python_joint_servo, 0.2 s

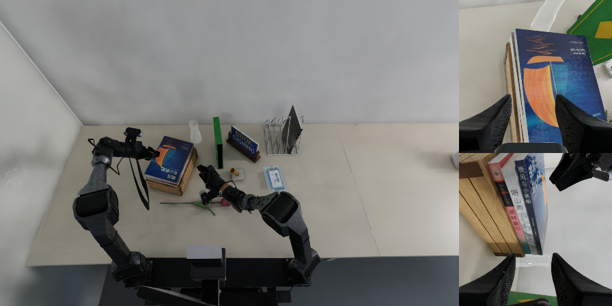R joints 45 116 -52 -1 -50 -83, 369 77 141, 69 70 -19, 20 7 98, 41. L joints 15 110 -83 -43 58 57, 450 291 167, 40 -47 -78, -42 -86 30, 51. Camera -100 -24 1043, 53 -2 -85, -2 -100 1
right.servo_j([0.790, 2.030, -0.900, -0.022, -0.866, -1.447])
right.gripper.move(0.041)
left.servo_j([0.258, 1.923, -1.450, -0.752, 1.007, 1.002])
left.gripper.move(0.051)

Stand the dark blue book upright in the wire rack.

right.servo_j([0.819, 2.119, -0.874, -0.044, -1.028, -1.521])
right.gripper.move(0.042)
left.gripper.move(0.050)
